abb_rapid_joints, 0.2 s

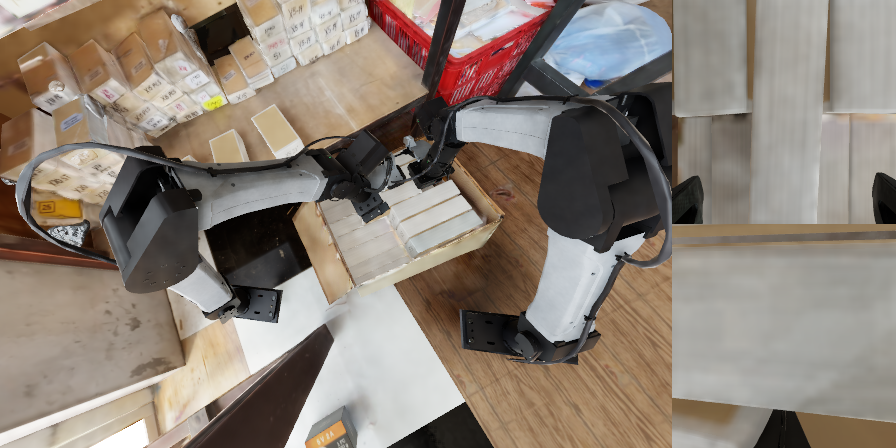R joints 23 129 89 -50 -10 -6, 366 -135 -32, -8 15 -98, 47 -86 -17, 0. L joints -46 113 71 -24 6 13, 297 -8 24, 21 -36 -91, -87 -50 -1, 84. Camera 54 -10 567, 29 17 -94, 10 -98 -15
T_ROB_R: MoveAbsJ [23.0,129.4,88.5,-49.8,-9.8,-6.0], vmax, fine, tool0;
T_ROB_R: g_MoveTo 0.0;
T_ROB_L: MoveAbsJ [-45.6,112.6,71.0,-24.4,5.6,13.4], vmax, fine, tool0;
T_ROB_L: g_MoveTo 84.3;

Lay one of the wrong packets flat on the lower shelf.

T_ROB_R: MoveAbsJ [20.4,126.8,92.6,-57.3,-9.8,-8.6], vmax, fine, tool0;
T_ROB_L: MoveAbsJ [-45.7,115.3,70.4,-20.5,5.5,13.4], vmax, fine, tool0;
T_ROB_L: g_MoveTo 83.8;
